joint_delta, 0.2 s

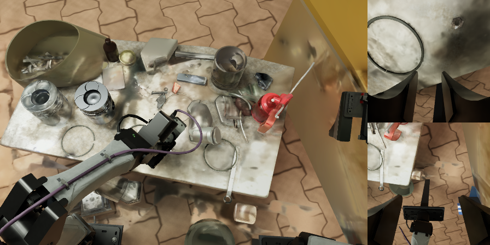R joints -10 86 109 -88 -6 -9, 274 -344 305, 44 3 -90, 2 -100 -3, 87. L joints -38 92 55 -35 -7 4, 256 140 52, 32 -10 -94, -63 -77 -13, 35. Camera 45 36 888, 36 1 -93, 7 -100 2

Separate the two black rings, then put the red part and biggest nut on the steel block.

L466509526542440368501
